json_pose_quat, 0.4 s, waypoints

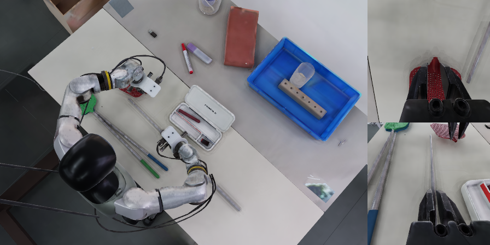R 258 -11 24, 7 83 -55, 100 -8 2, 6. L 335 148 37, 5 -19 -98, -100 -8 -3, 17. Camera 65 -269 1431, 19 16 -97, 65 -76 1
{"right": {"position": [0.258, -0.011, 0.024], "rotation": [0.315, -0.644, -0.601, -0.352], "gripper": 0.006}, "left": {"position": [0.335, 0.148, 0.037], "rotation": [0.054, 0.731, -0.675, 0.084], "gripper": 0.017}}

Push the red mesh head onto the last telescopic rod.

{"right": {"position": [0.252, -0.012, 0.025], "rotation": [0.329, -0.642, -0.597, -0.351], "gripper": 0.001}, "left": {"position": [0.270, 0.221, 0.046], "rotation": [0.069, 0.684, -0.723, 0.064], "gripper": 0.003}}
